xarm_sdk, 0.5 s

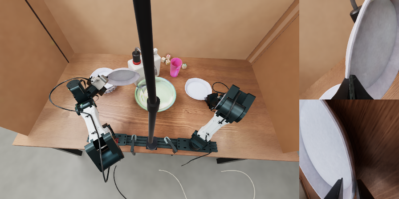R 330 -366 31, 62 30 -73, -67 -29 -69, 16. L 279 279 265, 90 -41 -14, -42 -76 -50, 4. Camera -187 6 878, 49 3 -87, 7 -100 1
right.set_servo_cartesian([329.8, -366.4, 30.7, -136.6, 1.0, -65.3])
right.set_gripper_position(147)
left.set_servo_cartesian([278.8, 279.2, 265.1, -105.2, -59.1, -101.3])
left.set_gripper_position(33)

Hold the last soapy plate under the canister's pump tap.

right.set_servo_cartesian([331.7, -360.4, 28.8, -137.0, 1.2, -64.0])
right.set_gripper_position(0)
left.set_servo_cartesian([295.1, 356.9, 220.1, -225.4, -57.5, 31.6])
left.set_gripper_position(0)
